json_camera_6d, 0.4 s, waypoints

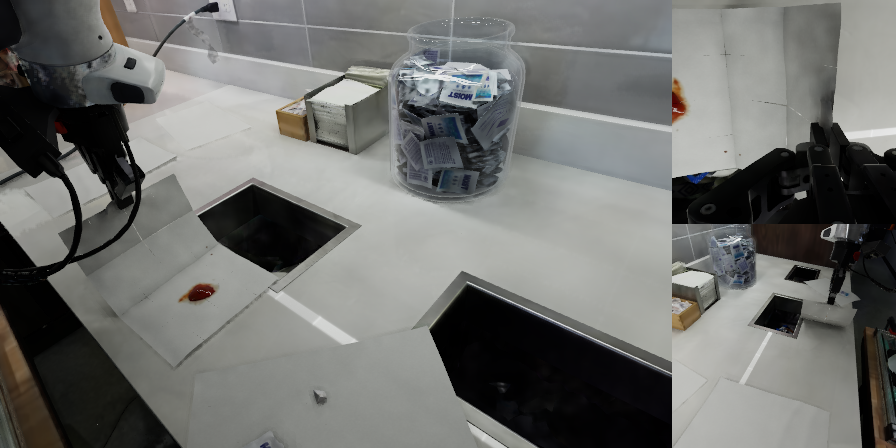R -300 -37 566, -12 66 74, -77 -54 35, 9. Camera 411, -10 -79 -60
{"arm": {"position": [-0.300, -0.037, 0.566], "rotation": [-0.632, 0.523, -0.573, -0.765, -0.539, 0.352], "gripper": 0.009}}

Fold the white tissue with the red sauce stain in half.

{"arm": {"position": [-0.277, -0.039, 0.547], "rotation": [-0.617, 0.527, -0.585, -0.762, -0.586, 0.275], "gripper": 0.000}}
